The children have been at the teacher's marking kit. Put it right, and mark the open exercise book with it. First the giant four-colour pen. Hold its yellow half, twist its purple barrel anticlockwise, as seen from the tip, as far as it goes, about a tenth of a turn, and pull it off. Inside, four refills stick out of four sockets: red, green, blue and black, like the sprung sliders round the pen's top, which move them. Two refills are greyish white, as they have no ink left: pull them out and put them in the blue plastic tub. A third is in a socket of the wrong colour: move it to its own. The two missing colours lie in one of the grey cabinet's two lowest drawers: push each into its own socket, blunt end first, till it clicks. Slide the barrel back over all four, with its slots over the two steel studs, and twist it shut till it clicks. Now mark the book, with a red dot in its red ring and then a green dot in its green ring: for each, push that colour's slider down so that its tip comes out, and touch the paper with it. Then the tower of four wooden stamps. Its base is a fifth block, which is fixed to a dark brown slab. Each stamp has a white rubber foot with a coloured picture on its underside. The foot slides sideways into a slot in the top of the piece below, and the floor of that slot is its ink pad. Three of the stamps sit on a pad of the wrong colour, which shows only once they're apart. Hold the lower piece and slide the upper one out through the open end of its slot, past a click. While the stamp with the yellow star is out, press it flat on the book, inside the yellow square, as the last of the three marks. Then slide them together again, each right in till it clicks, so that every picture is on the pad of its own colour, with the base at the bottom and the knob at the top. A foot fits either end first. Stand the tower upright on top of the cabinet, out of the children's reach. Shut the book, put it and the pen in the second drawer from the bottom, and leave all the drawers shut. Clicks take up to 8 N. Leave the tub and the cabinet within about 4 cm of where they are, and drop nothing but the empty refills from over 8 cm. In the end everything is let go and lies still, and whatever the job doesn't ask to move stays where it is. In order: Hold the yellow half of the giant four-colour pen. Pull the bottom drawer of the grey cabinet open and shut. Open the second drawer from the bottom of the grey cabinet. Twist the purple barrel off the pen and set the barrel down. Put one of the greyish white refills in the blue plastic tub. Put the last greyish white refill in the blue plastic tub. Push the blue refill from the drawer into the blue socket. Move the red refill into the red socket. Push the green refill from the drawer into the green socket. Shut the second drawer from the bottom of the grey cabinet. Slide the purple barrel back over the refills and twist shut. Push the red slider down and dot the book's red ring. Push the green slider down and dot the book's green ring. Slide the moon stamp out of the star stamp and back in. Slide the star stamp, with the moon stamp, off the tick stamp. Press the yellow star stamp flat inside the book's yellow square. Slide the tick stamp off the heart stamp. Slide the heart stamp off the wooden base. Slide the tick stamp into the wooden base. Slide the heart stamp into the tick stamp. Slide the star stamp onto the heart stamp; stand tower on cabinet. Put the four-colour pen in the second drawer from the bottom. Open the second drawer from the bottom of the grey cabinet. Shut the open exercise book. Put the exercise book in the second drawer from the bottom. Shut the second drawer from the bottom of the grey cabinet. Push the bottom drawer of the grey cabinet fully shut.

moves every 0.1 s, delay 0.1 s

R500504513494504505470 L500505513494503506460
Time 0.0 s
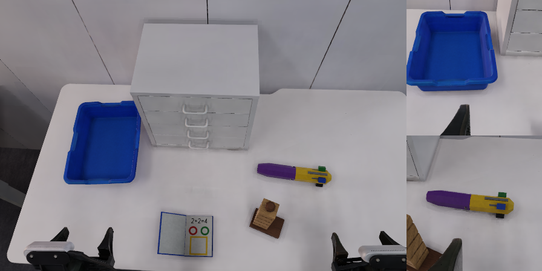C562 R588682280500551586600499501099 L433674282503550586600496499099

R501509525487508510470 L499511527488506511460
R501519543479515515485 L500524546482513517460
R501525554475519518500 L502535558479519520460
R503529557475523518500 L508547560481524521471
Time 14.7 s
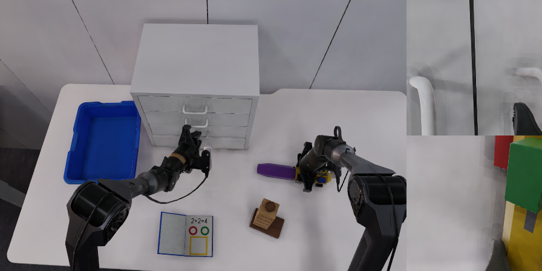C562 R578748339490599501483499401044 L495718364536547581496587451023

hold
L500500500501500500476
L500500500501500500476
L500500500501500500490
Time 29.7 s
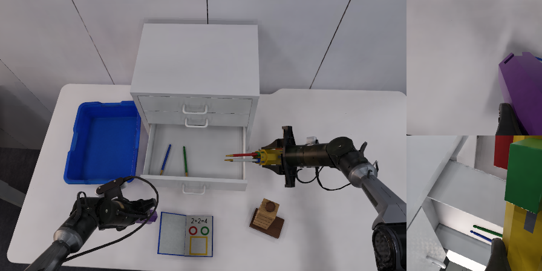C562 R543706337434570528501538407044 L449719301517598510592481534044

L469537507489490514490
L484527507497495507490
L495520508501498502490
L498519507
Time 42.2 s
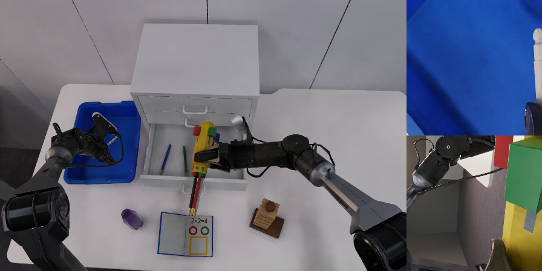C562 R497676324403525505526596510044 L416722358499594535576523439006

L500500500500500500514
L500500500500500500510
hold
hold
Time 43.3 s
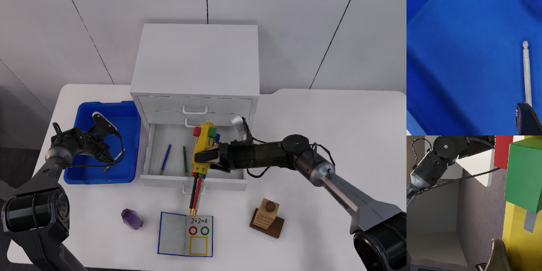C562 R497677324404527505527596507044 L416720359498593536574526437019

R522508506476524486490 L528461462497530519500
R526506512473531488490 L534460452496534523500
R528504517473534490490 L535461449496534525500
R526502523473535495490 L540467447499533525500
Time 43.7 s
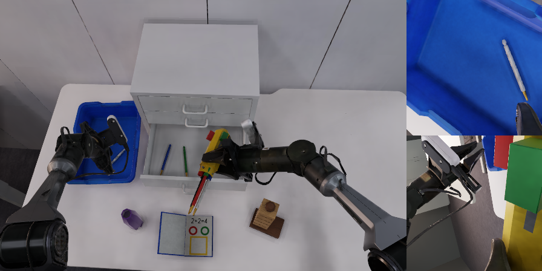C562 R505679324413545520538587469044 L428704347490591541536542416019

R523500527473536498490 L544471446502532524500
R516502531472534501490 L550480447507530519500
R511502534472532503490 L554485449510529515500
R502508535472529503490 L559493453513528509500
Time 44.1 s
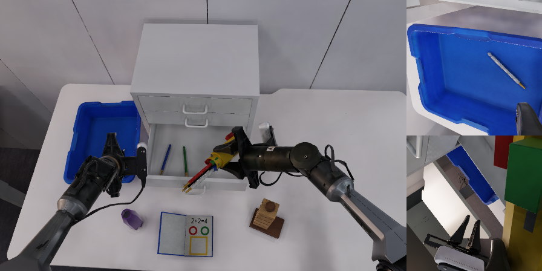C562 R510681329422555530526572435044 L444694332487585552496552415019

R494519535470526502490 L561497456515527504500
R482535530470523498490 L563497467519524498500
R472545523470520495490 L566494478522522493500
R459547507478515491490 L555486511525514494500
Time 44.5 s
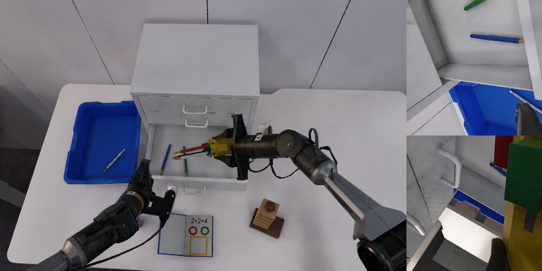C562 R505690338432568527504541409044 L468692317507570571467569435019

R451544495487511489490 L542479538526506496500
R465525495495507492490 L523486534518501499500
R482508503501506497490 L512492519509500499500
R495496511504505501490 L503497506503499499500
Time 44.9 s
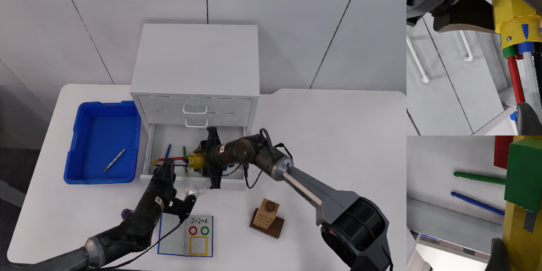C562 R493703333442579519504526404044 L479687325514553584465582454019

R499492515504505503490 L499501502
R499492515504504503490 L498502502
R499492514504504503490 L498502502
R499494511503504502490 L499501501
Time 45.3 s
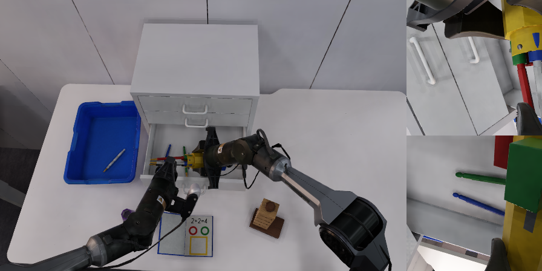C562 R492703334442579522502528404044 L480687326515552584466583455019

R500498507502503501490
R500499503
R501500501
hold
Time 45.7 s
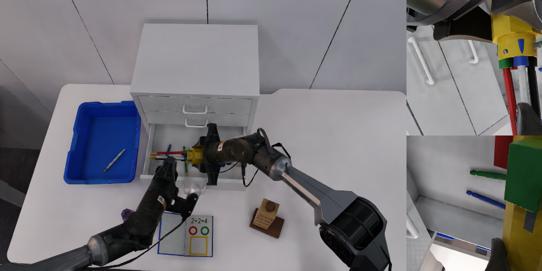C562 R492701337442577526498530405044 L480687326515552584466582455019

hold
hold
L496500508501499499500
L494501515501498497500
L495503518
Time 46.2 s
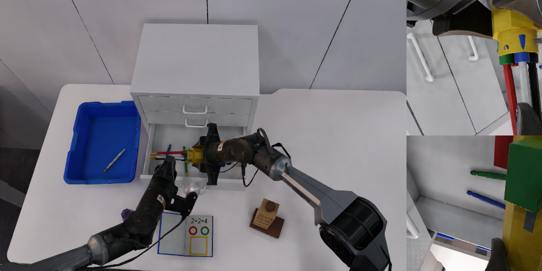C562 R492701337442577526498530405044 L478687327513552585467583455019

L499505516
L502505512
L503505508499503499500
L504503504
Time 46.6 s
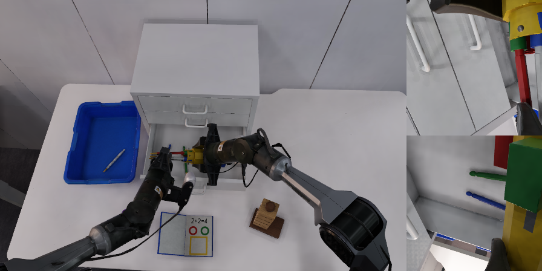C562 R492702337442578526498530405044 L476689333512551585469583454019

L504502501
L504501500
L504501499
L505501499
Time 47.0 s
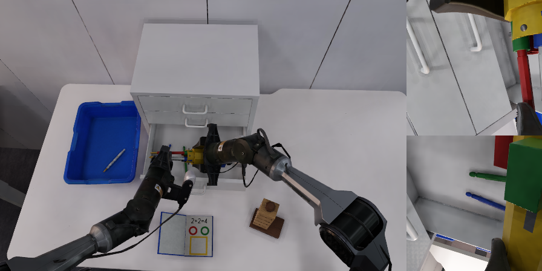C562 R493702337442578526498530405044 L476689334512551585469583454019

L505500499
L504500499
L502500499
hold
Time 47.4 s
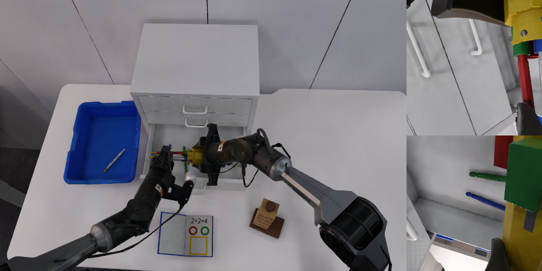C562 R493702337442578526498530405044 L477689334514552585469583454019

hold
L500500500501500500480
L500500500501500500480
L499501500500500500493
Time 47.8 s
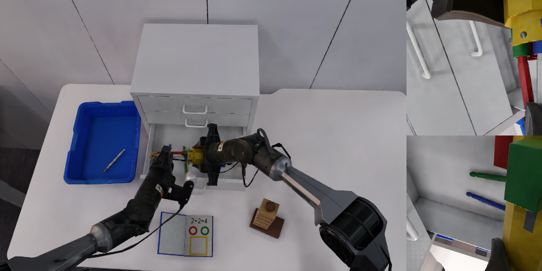C562 R493701337442577526498531405044 L477689334514551585469583455007

R499501499 L499500500500500500494
R499501499 L499500500500500500494
R499501498
R499501498
R499501499
R499501499
R499501499
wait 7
L495498499
L491496498
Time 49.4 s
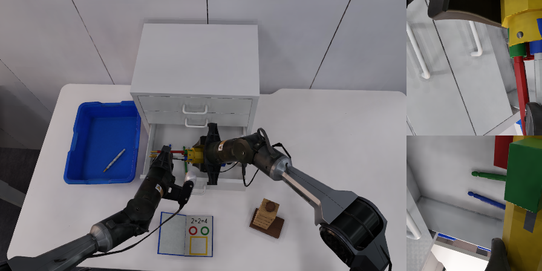C562 R493701337442577526498531405044 L477689334514551585469583455007

L485493498
R502501501 L479491498
R504503502 L475490498
R505504502 L471489499
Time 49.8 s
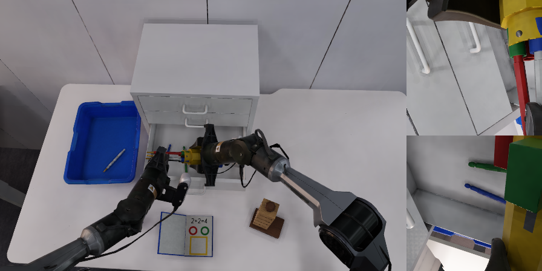C562 R490700336441577525499531405044 L474688332517552584467583455007

R506504503 L475488495501496501494
R506504503 L479487491501496501494
R506504504 L486486486500496500494
R508505507 L489484482501496500494
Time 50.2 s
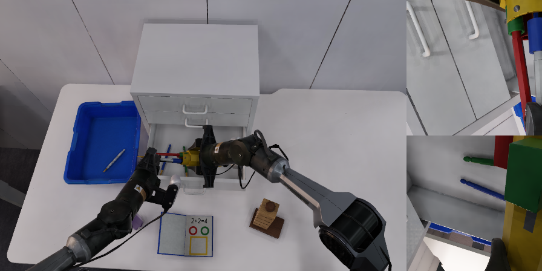C562 R489700334440576524500530405044 L469685330518552583467583455007

R511507510 L479490481500493500494
R508506508 L474499480498492499494
R499499501 L455521486492485500494
R492494497 L439535493488478500494
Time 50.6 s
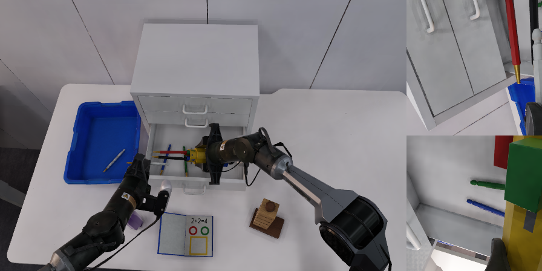C562 R494703338444579525498529404044 L463682325513551585472584454007

R492494497 L428540506483471502494
R494494498 L427540514479468503494
R497495500 L432540524475468504494
R498496501 L435540530472468504494
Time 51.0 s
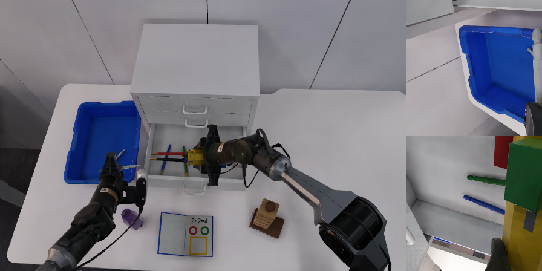C562 R493703337443578525499530405044 L439693329485565574488573433007

R499496501 L440543535471471504494
R499496501 L444543537471473504494
R499497500 L453548541471477506494
R499498500 L462551544470479508494
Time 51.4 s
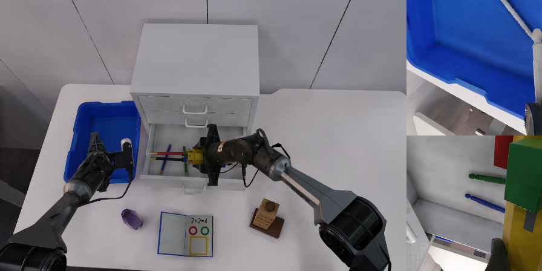C562 R493702337443578526499530405044 L418710345459584536514545412007

L478536527479487506494
L490519509488493503494
L497506498495497501494
L499501498
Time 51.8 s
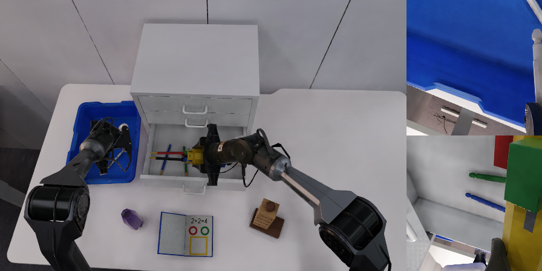C562 R492702337443578525499530405044 L412720353452586518521531407007

L500501498
L500501498
L501502498
L501502498
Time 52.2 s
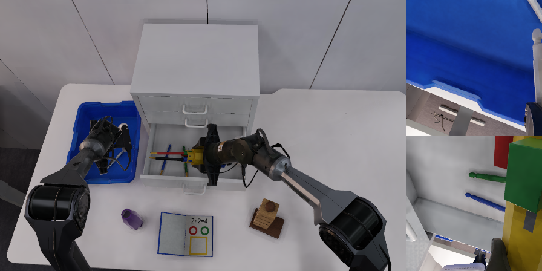C562 R492702337443578525499530405044 L412720353451586517522531407007

hold
hold
hold
L500500500500501500516
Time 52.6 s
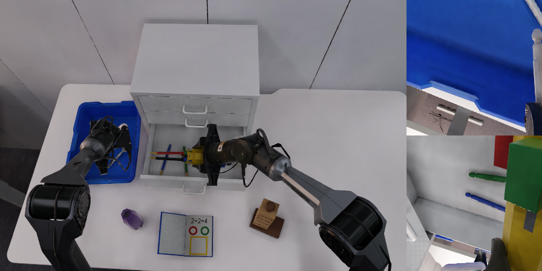C562 R492702337443578526499530405044 L412720353451586516523530407007

L500500500500501500516
L500500500500500500511
hold
hold
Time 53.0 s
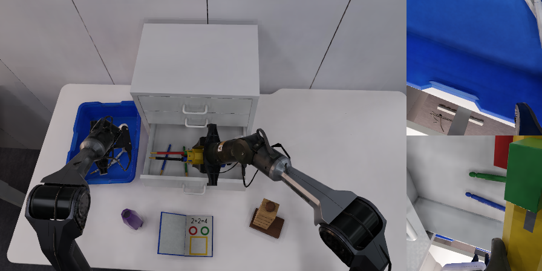C562 R492702337442578526499530405044 L412720353451586516522530407021

hold
hold
hold
hold
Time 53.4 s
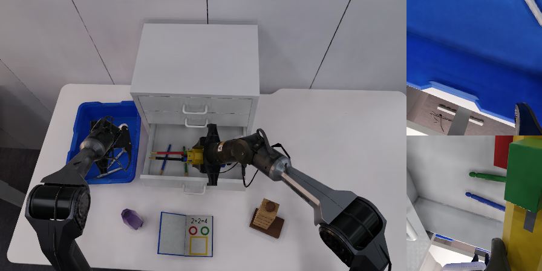C562 R492702337442578526499530405044 L412720353451586516522530407021

R506494498501501501490 L506494498503496498500
R511488495502502502490 L512488496507492497500
R524480490503504503490 L529476490515484491500
R536477488503505504490 L544467484520478486500
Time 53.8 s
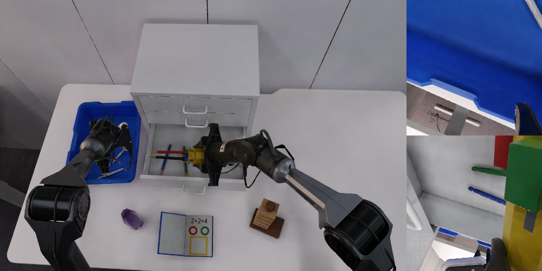C562 R494698336441576528497532405044 L414718352452586517527533410021

R542481488501504503490 L557468480521475479500
R544485491500503501490 L564472479521476474500
R540491493498501499490 L569479480517477469500
R536497492496498498490 L572484483514478466500
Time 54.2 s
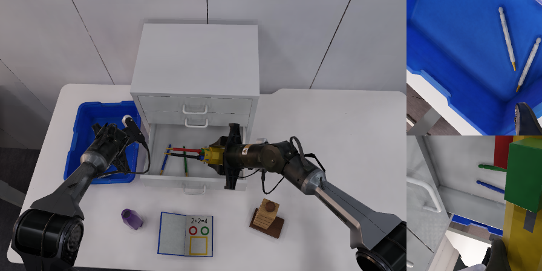C562 R506689332439572533490535407044 L431706346466590526557542430021

R527502494494495497490 L573492490510477465500
R519504497494492496490 L573499496506476466500
R504508503495490494490 L567516505498473470500
R493511510497489494490 L562529513492470473500
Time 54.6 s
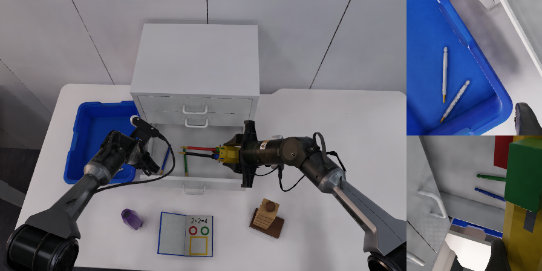C562 R514687332439574529493532405044 L452704342492596528585521453021

R492515508497492494490 L541524514493479482500
R498516502497495495490 L522512509498489491500
R502514498497497496490 L509501506501496496500
R502512497497497496490 L505497506503499498500
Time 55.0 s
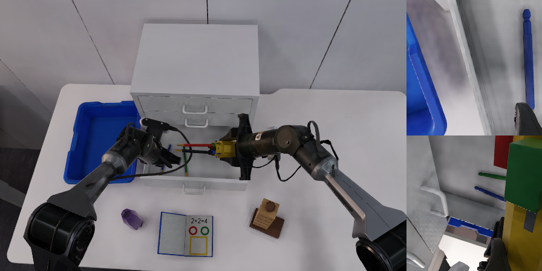C562 R512687335439575525499531405044 L463712344503598519596502472021

R502511497498497497490 L504497506503500499500
R502511497498497497490 L504497506503500499500
R502510498498498497490 L504498505
R502507498498499498490 L502499503
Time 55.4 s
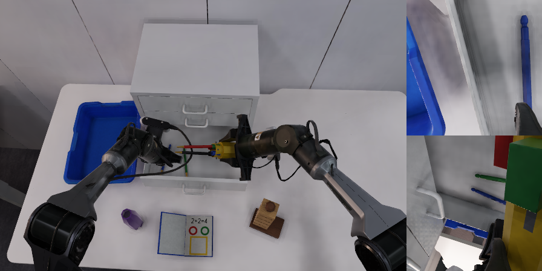C562 R512688335440576523502530405044 L464712345504598521596502472021

R502504499
hold
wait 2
L501510504500498500500
L503520508500495500500
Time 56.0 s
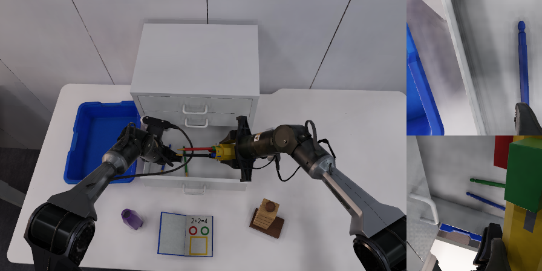C562 R512690334440577522503529404044 L465712345505597522596501473021

L503527510500496500500
L502529509
L501525506
L500521504
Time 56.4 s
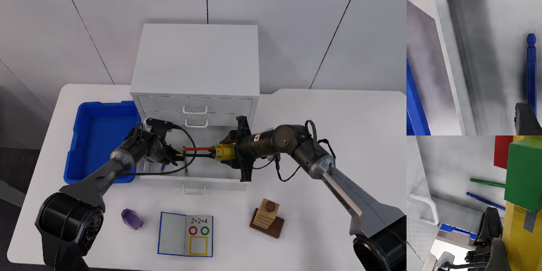C562 R512690334440577522503529404044 L466720349505597522597501476021

L498514500
L498508498
L497504496
L497503496
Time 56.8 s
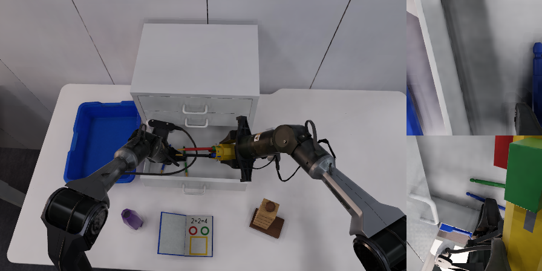C562 R512690334440577522503529404044 L467723350505597523597501476021

L497503496
L497503496
L498503497
L498501498
hold
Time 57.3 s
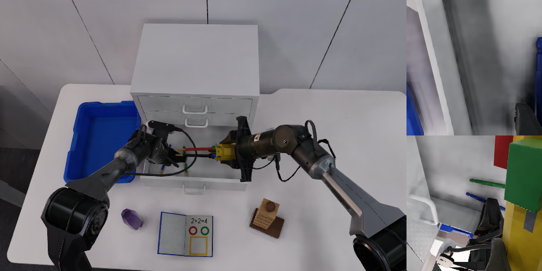C562 R512690334441577522503529404044 L466724349504597522597501476021

L499501499500500500479
L499500499500500500479
L499500499499500500492
L499500499499500500494
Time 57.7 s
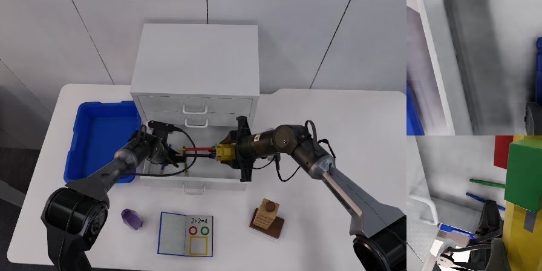C562 R512690334441577522503529404044 L466724349504597522597501476006

L499500499499500500494
L500500499499500500494
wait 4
L500493500
L500486500
R501500500 L500475500501501500494
R502499499 L501464502504502500494
